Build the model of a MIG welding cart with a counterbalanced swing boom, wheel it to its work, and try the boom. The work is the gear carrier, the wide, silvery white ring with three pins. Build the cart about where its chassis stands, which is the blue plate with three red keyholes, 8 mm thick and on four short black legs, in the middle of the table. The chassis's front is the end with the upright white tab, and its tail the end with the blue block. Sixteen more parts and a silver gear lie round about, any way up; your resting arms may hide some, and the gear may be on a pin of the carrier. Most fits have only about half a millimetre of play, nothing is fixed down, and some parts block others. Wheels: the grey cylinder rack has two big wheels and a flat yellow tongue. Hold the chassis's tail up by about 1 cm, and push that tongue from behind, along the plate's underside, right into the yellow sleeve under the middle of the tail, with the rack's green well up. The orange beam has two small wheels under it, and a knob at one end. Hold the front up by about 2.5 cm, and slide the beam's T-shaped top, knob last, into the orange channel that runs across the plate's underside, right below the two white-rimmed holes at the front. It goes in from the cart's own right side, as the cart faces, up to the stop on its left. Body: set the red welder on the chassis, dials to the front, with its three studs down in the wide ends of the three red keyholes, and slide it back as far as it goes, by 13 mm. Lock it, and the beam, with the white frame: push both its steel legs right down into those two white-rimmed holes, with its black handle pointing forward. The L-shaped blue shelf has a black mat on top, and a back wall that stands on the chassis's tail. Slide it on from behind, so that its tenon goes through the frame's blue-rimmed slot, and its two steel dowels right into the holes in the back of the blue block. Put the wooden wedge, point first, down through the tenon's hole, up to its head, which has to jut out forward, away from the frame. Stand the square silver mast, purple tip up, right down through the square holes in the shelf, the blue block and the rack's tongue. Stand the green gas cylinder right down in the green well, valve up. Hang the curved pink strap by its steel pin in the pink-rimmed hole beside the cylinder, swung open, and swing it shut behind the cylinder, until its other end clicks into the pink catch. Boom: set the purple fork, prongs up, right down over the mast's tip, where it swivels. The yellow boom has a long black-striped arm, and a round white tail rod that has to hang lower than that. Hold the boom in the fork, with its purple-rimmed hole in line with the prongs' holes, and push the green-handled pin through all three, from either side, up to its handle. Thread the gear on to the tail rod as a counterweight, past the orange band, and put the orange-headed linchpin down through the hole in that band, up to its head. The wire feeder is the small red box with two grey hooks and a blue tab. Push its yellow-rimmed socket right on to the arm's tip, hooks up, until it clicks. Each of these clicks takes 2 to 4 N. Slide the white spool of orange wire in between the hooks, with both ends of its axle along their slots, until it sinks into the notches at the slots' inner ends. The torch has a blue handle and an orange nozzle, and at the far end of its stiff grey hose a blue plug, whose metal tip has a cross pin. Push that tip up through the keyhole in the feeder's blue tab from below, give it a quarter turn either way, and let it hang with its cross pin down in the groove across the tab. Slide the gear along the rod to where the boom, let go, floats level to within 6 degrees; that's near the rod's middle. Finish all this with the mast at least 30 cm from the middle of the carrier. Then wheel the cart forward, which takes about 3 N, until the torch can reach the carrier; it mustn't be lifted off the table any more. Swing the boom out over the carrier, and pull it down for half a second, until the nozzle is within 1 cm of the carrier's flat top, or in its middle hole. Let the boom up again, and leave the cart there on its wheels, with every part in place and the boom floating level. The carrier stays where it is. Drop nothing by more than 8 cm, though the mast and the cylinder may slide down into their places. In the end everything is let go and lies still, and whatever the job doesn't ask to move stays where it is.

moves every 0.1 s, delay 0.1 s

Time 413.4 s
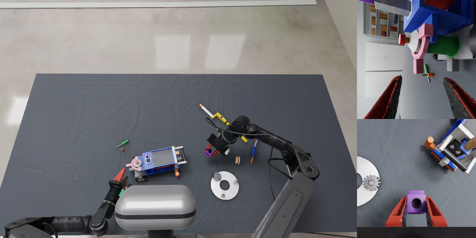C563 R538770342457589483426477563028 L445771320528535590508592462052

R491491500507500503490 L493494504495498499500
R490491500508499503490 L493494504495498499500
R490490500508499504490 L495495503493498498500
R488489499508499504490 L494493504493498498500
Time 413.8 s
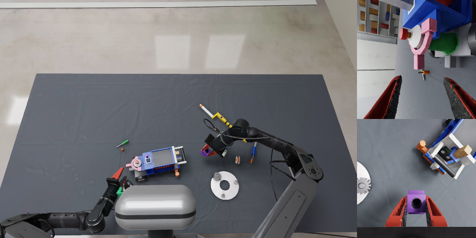C563 R534767342453588491427467560028 L443770320527543586511587452052

R489489500508500504490 L495492505494498498500
R491491500507500503490 L495493505495498499500
R491492500507500503490 L495494504495497499500
R489491500508499504490 L495494504494497498500
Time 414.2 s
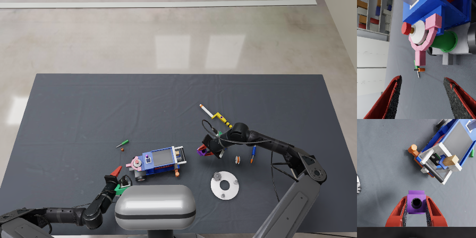C563 R529763341449586500429458557028 L442769320527552581515581444052

R488490499509499504490 L496493504493498498500
R488490499509499504490 L495492505494497498500
R490491499507499503490 L495492505496497499500
R490492500506499503490 L496493504496498499500
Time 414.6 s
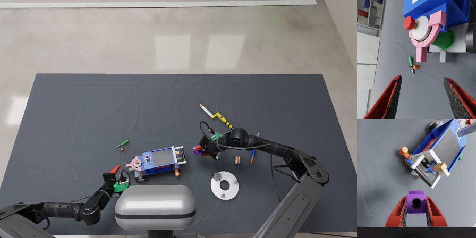C563 R525760340445583508431449551028 L440768320526559576520574436052

R489491500508499504490 L496494503494497498500
R487490499509500504490 L496494504493497498500
R488490498508500504490 L496493505494497498500
R490493498506499503490 L497492506496498499500
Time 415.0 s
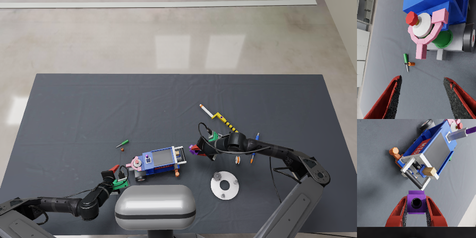C563 R520757340441579516434441545028 L439767320525566570525566429052

R490494499506499503490 L496493505496497499500
R488492499508499504490 L496494504494496498500
R487491498509499504490 L496494504493496498500
R487492497508499504490 L496493506494497498500
